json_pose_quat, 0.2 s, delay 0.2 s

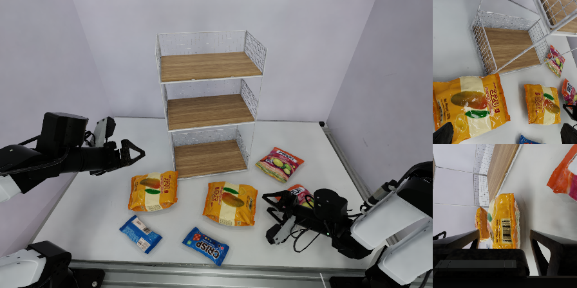R 222 -160 75, 56 76 -33, -7 -36 -93, 69. L 259 257 233, 65 -48 -59, -16 -84 51, 95. Camera -165 7 668, 75 1 -66, 2 -100 1
{"right": {"position": [0.222, -0.160, 0.075], "rotation": [0.533, -0.792, 0.194, -0.224], "gripper": 0.069}, "left": {"position": [0.259, 0.257, 0.233], "rotation": [0.278, 0.892, 0.023, 0.354], "gripper": 0.095}}

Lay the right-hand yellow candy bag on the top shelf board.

{"right": {"position": [0.228, -0.149, 0.054], "rotation": [0.533, -0.790, 0.198, -0.227], "gripper": 0.068}}
